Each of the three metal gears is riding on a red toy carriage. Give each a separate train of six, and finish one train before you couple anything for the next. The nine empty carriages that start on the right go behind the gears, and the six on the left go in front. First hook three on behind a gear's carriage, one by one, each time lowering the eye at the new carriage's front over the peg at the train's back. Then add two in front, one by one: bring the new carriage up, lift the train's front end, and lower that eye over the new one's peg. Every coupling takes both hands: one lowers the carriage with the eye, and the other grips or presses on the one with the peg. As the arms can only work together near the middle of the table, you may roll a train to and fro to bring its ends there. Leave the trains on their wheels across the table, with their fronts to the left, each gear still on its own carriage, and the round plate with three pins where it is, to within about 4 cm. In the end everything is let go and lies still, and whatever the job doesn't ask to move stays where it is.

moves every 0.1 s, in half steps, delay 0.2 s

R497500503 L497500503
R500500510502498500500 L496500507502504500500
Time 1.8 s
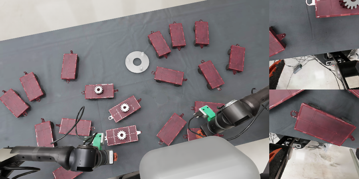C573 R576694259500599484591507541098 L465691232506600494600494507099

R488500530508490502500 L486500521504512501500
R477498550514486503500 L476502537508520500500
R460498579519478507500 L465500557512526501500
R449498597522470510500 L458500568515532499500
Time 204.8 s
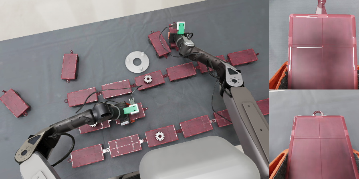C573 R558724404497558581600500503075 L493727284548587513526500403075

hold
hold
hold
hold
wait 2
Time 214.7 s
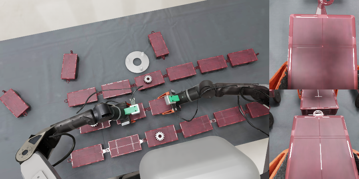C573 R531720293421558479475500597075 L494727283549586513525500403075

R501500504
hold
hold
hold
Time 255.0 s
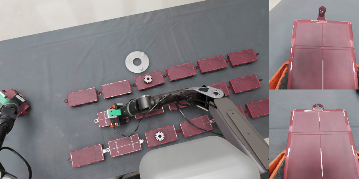C573 R466726278425564484480500598075 L338726300452576544567499574075

L516442496500514500490
L532420494502530500490
L543406492502544500490
L549408483499552498490
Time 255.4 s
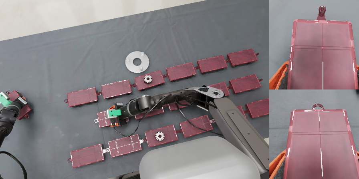C573 R466726278425564484479500598075 L343726297456579543570500571075

L557420477495558495490
L564438481495560495490
L566452483497558497490
L568466484496558499490
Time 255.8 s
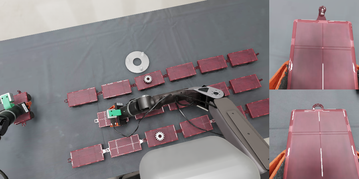C573 R466726278425564484479500598075 L357715291479584550592501538075

L570470484498558501490
L570470484501558502490
L572472483504560501490
L570474482508560500490
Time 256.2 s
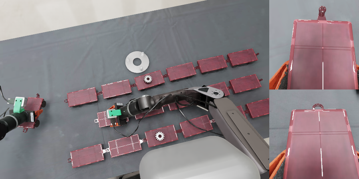C573 R466726278425564484479500598075 L376713284507588548599499488075

L570476482511558499490
L573478481514558495490
L573482479514560493490
L573490481515558491490
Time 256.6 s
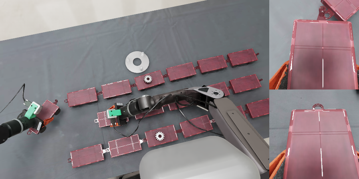C573 R466726278425564484479500598075 L393711279530585543584498445075

L575500481513558489490
L577514482509558490490
L577522488509558490490
R500496500500502502490 L563528495508544494490
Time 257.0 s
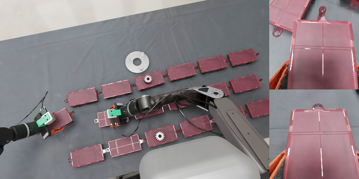C573 R466726278425564484479500598075 L407712272550580533556498417075

R500494500499500506490 L549532500504530499490
R500488498497500512490 L528530505504516501490
R500482498496500516490 L514528512504506501490
R504482499496500517490 L504518517
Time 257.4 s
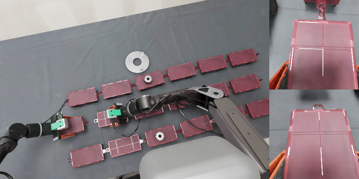C573 R465725278424562484479500598075 L421721266563576515526497403075

R504482499496500517490 L503508521505500503490
R504484499497500514490 L511496523507500504490
R504488499498500510490 L517492525507500504490
R502494499499500504490 L519492521505502503490
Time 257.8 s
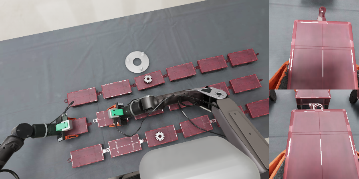C573 R465722277417553482480500598075 L424726266564576514525497403075

R500498498500500498490 L520492519
L516492520
R500498498501500496490 L510492517
L504492516
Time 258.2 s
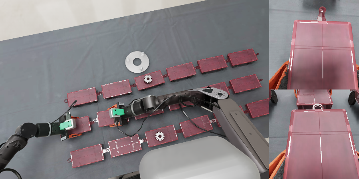C573 R466722277416552482480501598075 L427726267563576515525498403075

R499494498 L498492516
R497494497 L497492514
R497494497 L496492516
R497494497 L496492516
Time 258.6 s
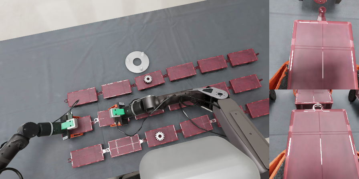C573 R466722278417554483480501598075 L429726267563576515525498403075

R499496498 L497492514
R498496500 L498494508
R498496500 L497494505
L497496505
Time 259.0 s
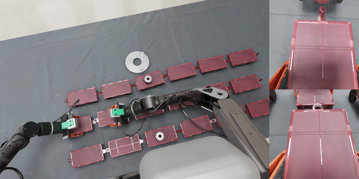C573 R466722278418554483480501598075 L429726268563577514524499403075

L499496506
L499496504
hold
hold
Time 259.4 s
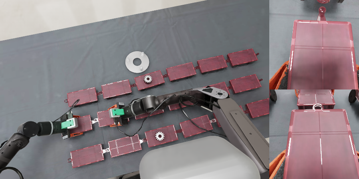C573 R466722277417554483480501598075 L429726268562577515524499403075

hold
R500500500500500502490 L502500500
R500502500 L504500501
R500504500 L506500501
R501508502500500498490 L508500502
R501510502501500494490 L508500500
R501512502502500492490 L506500499
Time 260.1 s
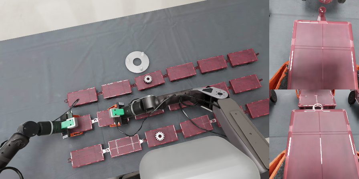C573 R466722278417553483480500598075 L429726269562577515525499403075

R500510502502500492490
R501508502502502492490
R501510502502502490490
R502510500502500490490
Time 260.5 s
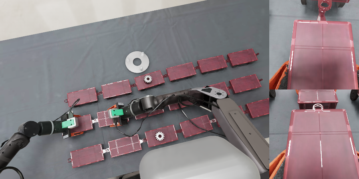C573 R466723278419557483480500598075 L429726269562577515524500403075

R500506500501500494490
hold
hold
hold
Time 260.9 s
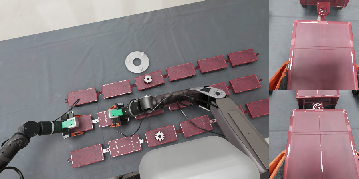C573 R466724277422561484480500598075 L429726269562577515524500403075

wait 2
R501506502501500496490 L502502499
R502508500502500492490 L502504499
R500508500502500492490 L500506498
R499508498 L500506498
R499506498 L500506500
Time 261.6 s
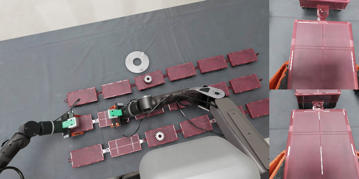C573 R466725278424563485480500598075 L430726269562577515524500403075

R500506498 L498504500
R501504496499500498525 L500502500500500500525
R501502496498500500525 L500500500500500500525
R502494499498500500517 L500490500500500500517
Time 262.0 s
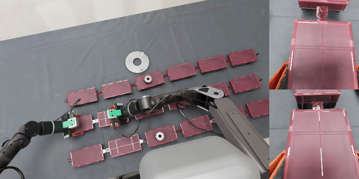C573 R466725278425564485480500598078 L430726269562577515524500403078

R506488499 L498482500
R523466506 L495462497
R540452512 L486446497
R581442530 L475436494
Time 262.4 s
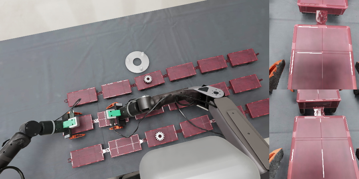C573 R465724277424564484480500598098 L431725269563576515524500403098

R613438544 L467432490
R641438555503504497500 L462436488
R655440563503506495500 L458440488
R659448564503506497500 L460458486
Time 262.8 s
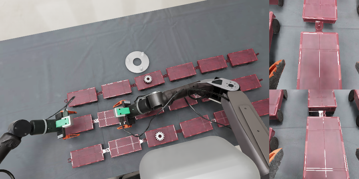C573 R479709277424562481477501597098 L427712269563576515524500403098

R659454564503506497500 L460470488
R658474560501508496500 L466486489
R657488557500510498500 L471494493
R635500548500510498500 L481498495
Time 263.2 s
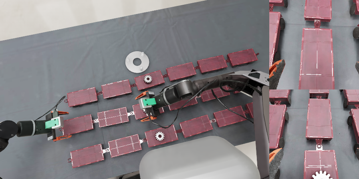C573 R503700284425564481476501597098 L421705267563576515524499403098

R614506540499510496500 L487498495
R574506525499506498500 L493498496
R544506515498506500500 L495498497
R521506507 L495498497
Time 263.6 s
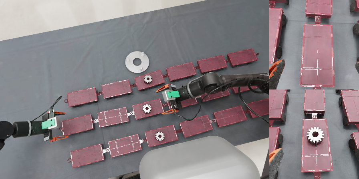C573 R528698293425564484478499598098 L418704266563577515524500403098

R512504501 L495498497
R506504499 L496498499
R506504499
R506504499
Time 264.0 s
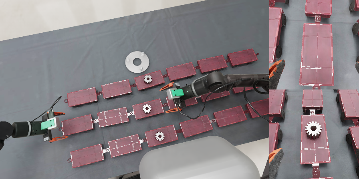C573 R531698294425564485479499598098 L418704266562577515524499403098

R506504499
R504504499
R502504499
hold
hold
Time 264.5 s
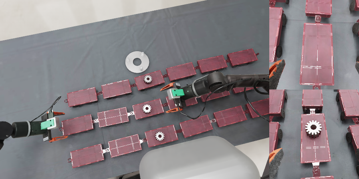C573 R532698294425564485480500598098 L417704266562577515524500403098

hold
hold
hold
hold
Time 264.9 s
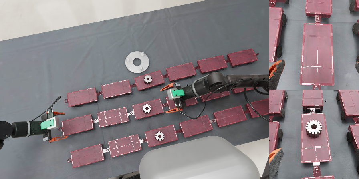C573 R532698294425564485480500598098 L417704266562577515524500403098

hold
hold
hold
hold
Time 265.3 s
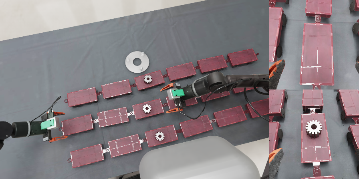C573 R532698294425564485480500598098 L417704266562577515524500403098

hold
hold
hold
hold
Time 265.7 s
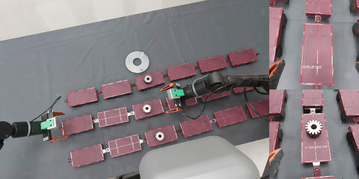C573 R532698294425564485480500598098 L417704266562577515524500403098

done
